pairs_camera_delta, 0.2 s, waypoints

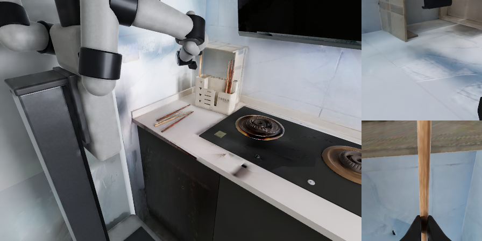R 105 -399 1117, 56 -48 68, -83 -27 49, 4. L -114 -467 933, 54 24 80, -43 90 2, 89. Camera 557, -1 -87 -49

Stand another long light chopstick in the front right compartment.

R: position x=-1 y=+35 z=+20 rotation rx=-0.4 ry=+0.4 rz=+0.4 grip=-4 | L: position x=+0 y=+0 z=+0
